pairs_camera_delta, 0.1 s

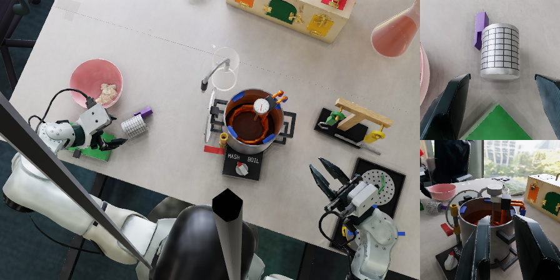R 214 51 730, -64 -75 15, 77 -63 13, 18. L -225 -25 904, 63 -14 76, 49 84 -25, 59. Camera 936, 0 -20 -98

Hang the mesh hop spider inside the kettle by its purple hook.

R: position x=+0 y=+0 z=+0 rotation rx=+0.0 ry=+0.0 rz=+0.1 grip=+1 | L: position x=+10 y=-4 z=+12 rotation rx=-1.3 ry=+1.7 rz=+0.5 grip=+1
